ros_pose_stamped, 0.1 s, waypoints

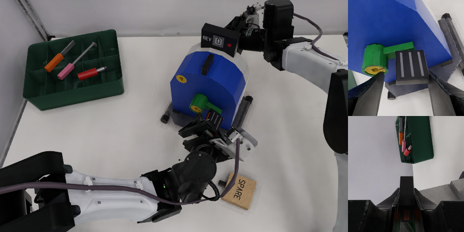R 529 -33 174, 39 88 -26, -10 -24 -97, 16. L 294 -37 144, 92 -38 -13, -38 -71 -59, 58. Camera -3 6 703, 50 7 -86, 4 -100 -5
right_pose: {position: {x: 0.5286, y: -0.0332, z: 0.1743}, orientation: {x: -0.777, y: 0.163, z: -0.129, w: 0.594}}
right_gripper: {position: 0.0160}
left_pose: {position: {x: 0.2940, y: -0.0370, z: 0.1443}, orientation: {x: -0.655, y: 0.372, z: -0.653, w: 0.081}}
left_gripper: {position: 0.0580}

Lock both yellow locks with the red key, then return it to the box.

right_pose: {position: {x: 0.5287, y: -0.0332, z: 0.1715}, orientation: {x: -0.777, y: 0.161, z: -0.126, w: 0.595}}
right_gripper: {position: 0.0557}
left_pose: {position: {x: 0.2931, y: -0.0406, z: 0.1398}, orientation: {x: -0.653, y: 0.379, z: -0.652, w: 0.076}}
left_gripper: {position: 0.0163}
